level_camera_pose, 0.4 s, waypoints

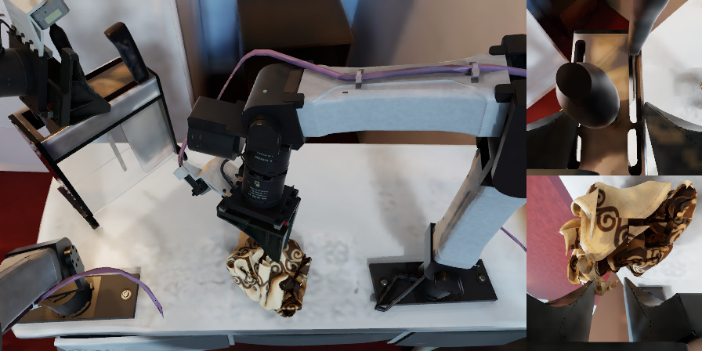R 33 524 231, -10 95 -29, 38 31 87, 31. L -251 392 416, 60 47 65, 74 -2 -67, 72. Camera 653, 2 82 57, 100 -3 0
R508631308490595471538531587031 L437598354560547565574498433072

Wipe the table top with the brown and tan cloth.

R508631306490595470536531588000 L437598354560547565574498433058
